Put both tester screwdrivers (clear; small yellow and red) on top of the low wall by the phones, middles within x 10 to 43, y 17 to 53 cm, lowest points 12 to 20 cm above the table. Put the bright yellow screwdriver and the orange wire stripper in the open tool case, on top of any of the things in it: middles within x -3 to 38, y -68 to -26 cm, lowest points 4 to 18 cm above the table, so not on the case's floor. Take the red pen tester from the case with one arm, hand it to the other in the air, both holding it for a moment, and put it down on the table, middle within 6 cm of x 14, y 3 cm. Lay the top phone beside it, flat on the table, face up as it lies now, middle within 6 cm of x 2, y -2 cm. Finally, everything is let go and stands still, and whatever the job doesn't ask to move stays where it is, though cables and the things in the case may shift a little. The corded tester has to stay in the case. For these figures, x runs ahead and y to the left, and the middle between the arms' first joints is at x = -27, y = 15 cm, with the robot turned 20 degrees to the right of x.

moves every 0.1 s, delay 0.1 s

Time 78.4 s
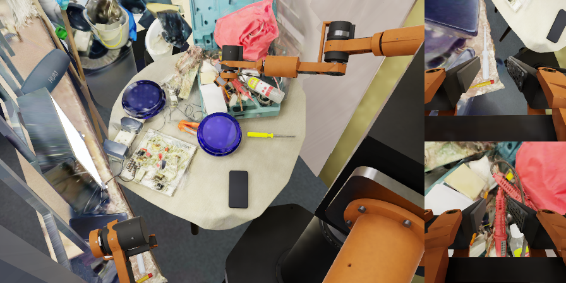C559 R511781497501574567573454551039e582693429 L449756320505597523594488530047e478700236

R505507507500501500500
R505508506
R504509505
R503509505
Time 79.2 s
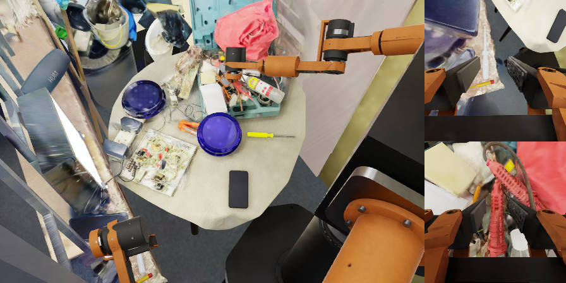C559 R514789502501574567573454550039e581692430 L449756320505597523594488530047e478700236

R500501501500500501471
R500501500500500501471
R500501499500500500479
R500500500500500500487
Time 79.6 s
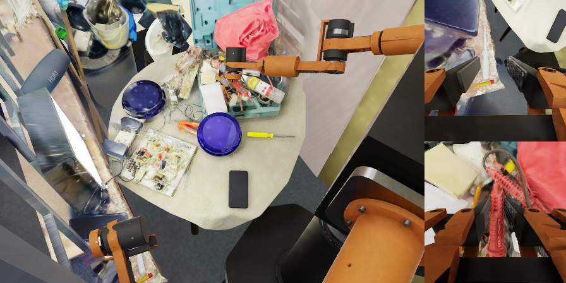C559 R514789502500574567574455550024e581692430 L449756320505597523594488530047e478700236

R499499500500500500487
R500500500500500500487
R500494492
R500488485
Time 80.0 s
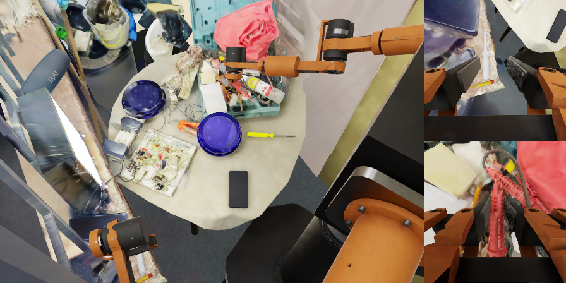C559 R514788502500574567574455550024e581692430 L449756320505597523594488530047e478700236

R496482479
R492476476
R483467474
R477463475
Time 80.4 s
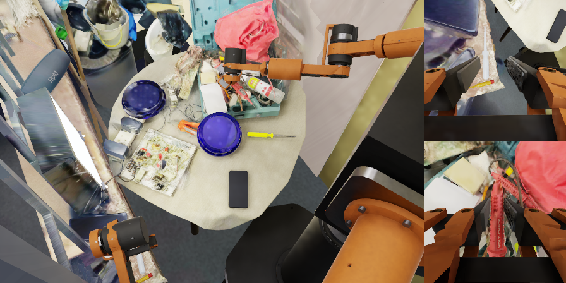C559 R512780492501575567574455550024e584695428 L449756320505597523594488530047e478700236

R475467474495502506490
R477476474490503513490
R474475469488503515490
R473472465488504515490
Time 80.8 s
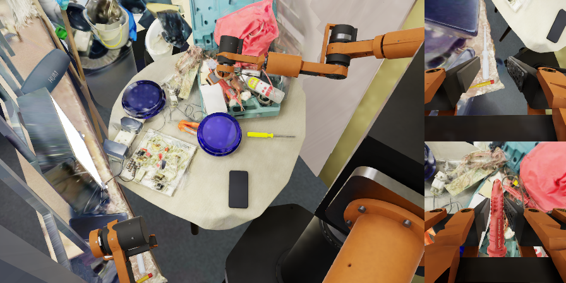C559 R500766481493580560580469552024e583694427 L449756320505597523594488530047e478700236

R470470463489504515490
R471471464489503515490
R484484479494501508490
R496496494
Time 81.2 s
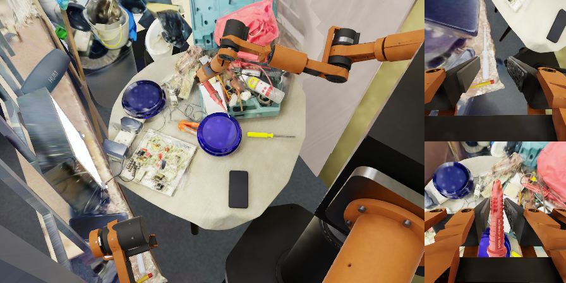C559 R488754467477585547586495550024e583695425 L449756320505597523594488530047e478700236

R500500500
hold
hold
R499504495499500501490e503503497
R495514484497500505490e508509489
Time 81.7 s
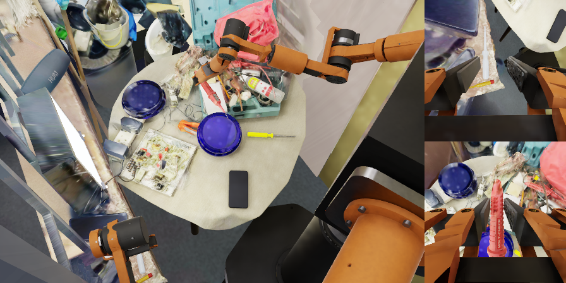C559 R487754466477585547586496551024e584695424 L449756320505597523594488530047e478700236

R491526469495499509490e517516479
R489535455494499512490e524521471
R489538443492500515490e530523463
R491538433489500518490e536524456
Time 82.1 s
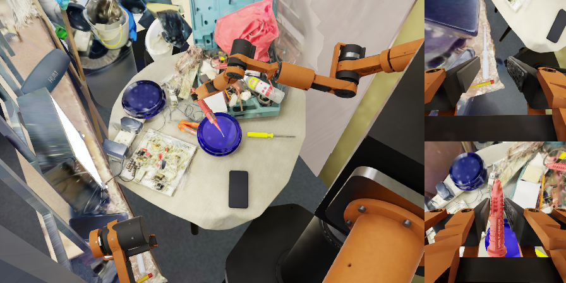C559 R483766451464584540585513550024e591702415 L449756320505597523594488530047e478700236

R495532430488501519490e539521454
R501527429487503518490e540516451
R505520434487504517490e539511453
R507512442488505516490e536507457
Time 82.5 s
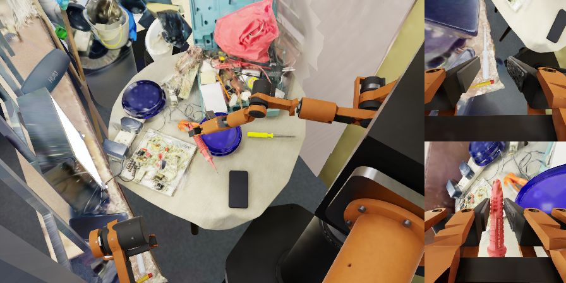C559 R481778422442577527579545542024e607709396 L449756320505597523594488530047e478700236

R510508453490504512490e531503464
R508502466492503509490e522500473
R506501480495503505490e514500483
R503501493e505500494
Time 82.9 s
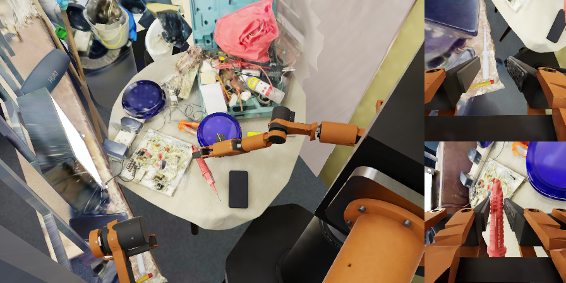C559 R484780404431569521572562530024e618711382 L449756320505597523594488530047e478700236

hold
hold
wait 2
L505504508502500498500e504502502
L520513529508500493500e513509509
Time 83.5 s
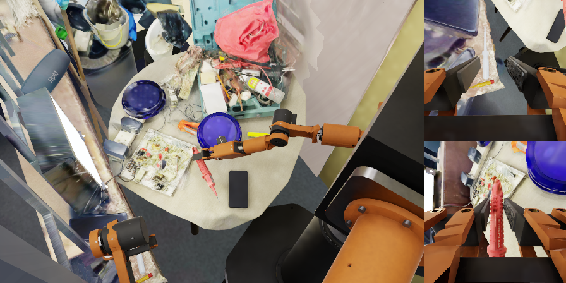C559 R484780403431569521572564529024e619711380 L449757320506597523594487530047e479701237

L538522556516499486500e526516518
L551525576522496481500e537520526
L555520586525493479500e543519531
L554515590526488478500e547517534
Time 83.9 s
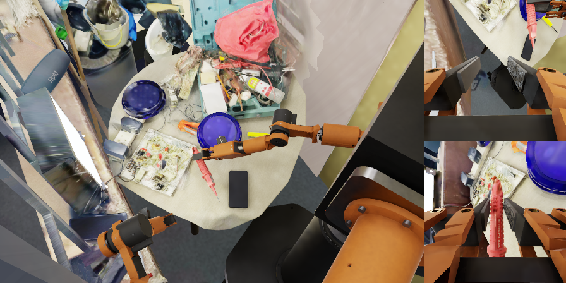C559 R484780403430569521572564529024e619711380 L466765346525585547588460527047e490707245

L545509584524484479500e547513534
L534505568519484482500e542508530
L523505550513486486500e533504524
L513503530508491491500e520502515
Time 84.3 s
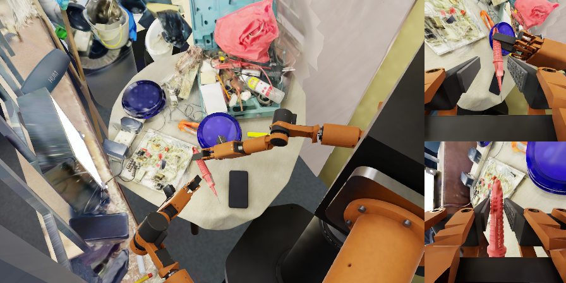C559 R484780403430569521572564529024e619711380 L483769377531557576566429525047e508712257

L504501511503497497500e507500506
L501500502
hold
hold
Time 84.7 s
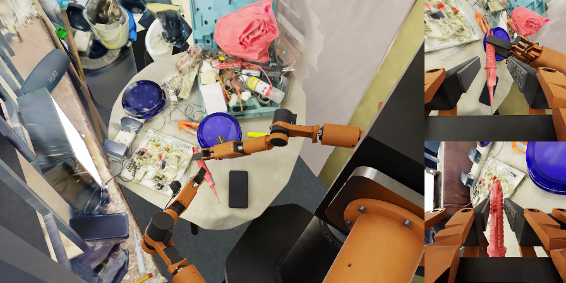C559 R484780403430569521572564529024e619711380 L486770383531551580560424525047e513712261

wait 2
L502505501
L503509503
L504510504
L504510505
L503506503
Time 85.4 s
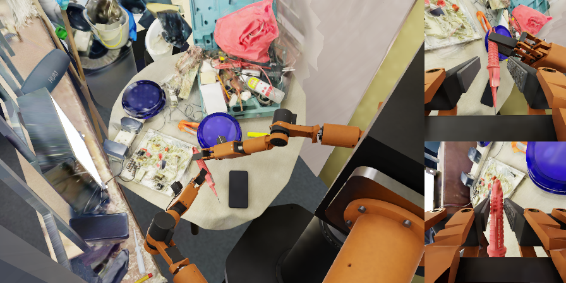C559 R484780403430569521572564529024e619711380 L487774384530551580561425525047e513712261

L503504504e495500496
L503506505e493500497
L502505504
L502504505
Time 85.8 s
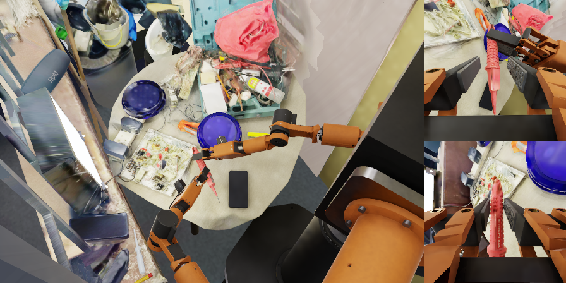C559 R484780403430569521572564529024e619711380 L488776386530551581560424525047e511712262

L502504506
L502503505
L502503504
L501502504e494500497
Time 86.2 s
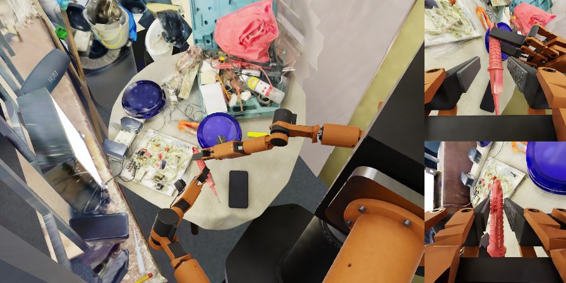C559 R484780403430569521572564529024e619711380 L489778387530551580560425526047e511712263

L501502504e493500497
L500502503
L501502503
L501501503
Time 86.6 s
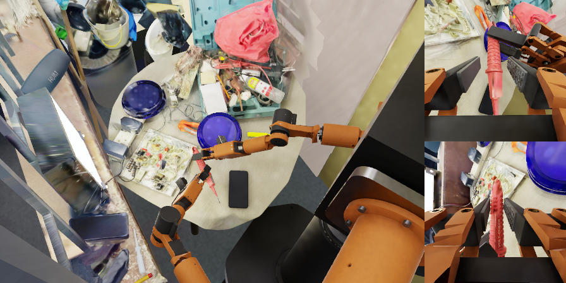C559 R484780403430569521572564529024e619711380 L490778389530551581560424525047e509711264

L501501503
L501502502
L500501502e495500496
L500501502e494500496
